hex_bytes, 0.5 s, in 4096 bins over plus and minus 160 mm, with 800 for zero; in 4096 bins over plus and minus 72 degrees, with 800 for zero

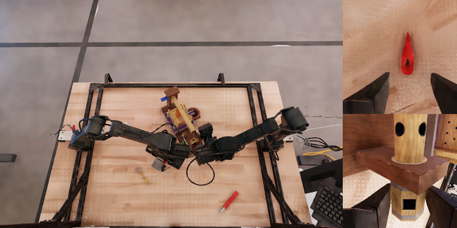R 150 965 335, -26 71 65, -33 -70 63, 32. L -38 996 235, 0 100 0, -87 0 49, 41. Camera 1043, -1 90 43, 100 1 0

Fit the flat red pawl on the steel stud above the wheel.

800800800800800800C1C8078039447FF8017FC7F5
